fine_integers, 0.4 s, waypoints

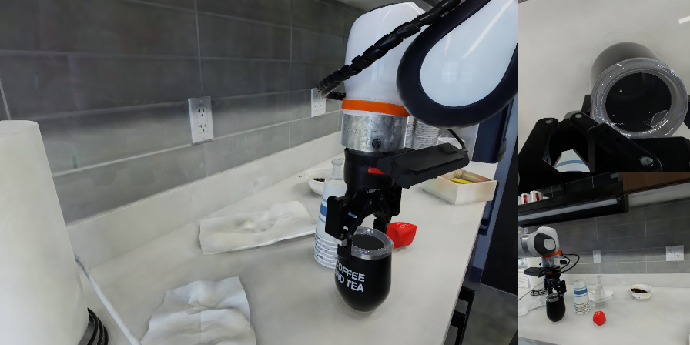R 324 146 102, 0 0 -100, 9 100 0, 81. Camera 86 534 373, 76 -58 -31, -61 -79 -2
32449,14624,10203,-1398,-31371,67,8113

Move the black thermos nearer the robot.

32793,15010,10289,-1310,-31349,34,4128
